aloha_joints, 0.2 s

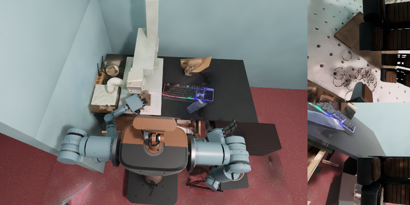R joints 88 -94 34 68 -98 -132 -39, 268 -423 124, 78 -3 -63, 3 100 -1, 145, tips -79 -43 124, -126 -204 92, -101 -217 86, -14 -82 62, 5 -92 53. L joints -81 -107 -107 90 -79 -69 -59, 421 125 37, 19 10 -98, 85 -52 11, 32, tips -72 79 103, -74 119 110, -52 133 110, -12 83 61, 8 92 53. Camera -191 -10 1245, 48 3 -88, 5 -100 0
[-1.421, -1.862, -1.876, 1.577, -1.387, -1.196, -1.021, 0.22, -0.072, 0.079, 0.103, -0.074, 0.119, 0.110, -0.052, 0.133, 0.110, -0.012, 0.083, 0.061, 0.008, 0.092, 0.053, 1.536, -1.641, 0.591, 1.194, -1.706, -2.305, -0.673, 1.00, -0.079, -0.043, 0.124, -0.126, -0.204, 0.092, -0.101, -0.217, 0.086, -0.014, -0.082, 0.062, 0.005, -0.092, 0.053]

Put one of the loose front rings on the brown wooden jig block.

[-1.427, -1.879, -1.867, 1.532, -1.384, -1.177, -0.975, 0.24, -0.072, 0.079, 0.103, -0.074, 0.119, 0.110, -0.052, 0.132, 0.110, -0.012, 0.083, 0.062, 0.008, 0.092, 0.054, 1.536, -1.641, 0.591, 1.194, -1.706, -2.305, -0.673, 1.00, -0.079, -0.043, 0.124, -0.126, -0.204, 0.092, -0.101, -0.217, 0.086, -0.014, -0.082, 0.062, 0.005, -0.092, 0.053]
